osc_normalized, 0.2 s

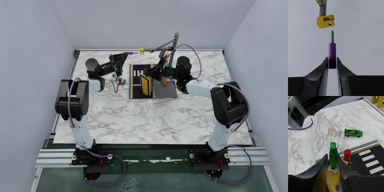R 409 13 188, 31 95 -4, 95 -31 -7, 14. L 482 130 245, 34 -93 10, 25 -1 -97, 13. Camera -108 40 840, 49 -1 -87, -1 -100 0

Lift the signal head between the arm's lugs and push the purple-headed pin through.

[0.002, -0.003, 0.006, 0.000, 0.000, 0.000, 1.00, 0.000, 0.000, 0.000, 0.000, 0.000, 0.000, 1.00]
